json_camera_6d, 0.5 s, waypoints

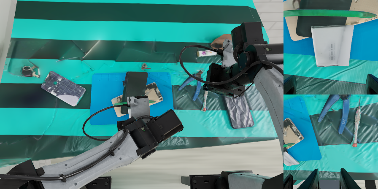R 199 -21 694, -26 20 94, 95 25 21, 25. L -9 98 745, -8 -8 99, 99 -11 7, 81. Camera 814, 0 -31 -95
{"right": {"position": [0.199, -0.021, 0.694], "rotation": [0.195, -0.947, 0.255, 0.945, 0.250, 0.208], "gripper": 0.025}, "left": {"position": [-0.009, 0.098, 0.745], "rotation": [-0.102, -0.991, -0.091, 0.991, -0.109, 0.072], "gripper": 0.081}}

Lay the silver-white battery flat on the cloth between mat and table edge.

{"right": {"position": [0.199, -0.027, 0.685], "rotation": [0.204, -0.952, 0.229, 0.941, 0.255, 0.224], "gripper": 0.026}, "left": {"position": [-0.008, 0.091, 0.743], "rotation": [-0.105, -0.986, -0.131, 0.991, -0.114, 0.065], "gripper": 0.079}}
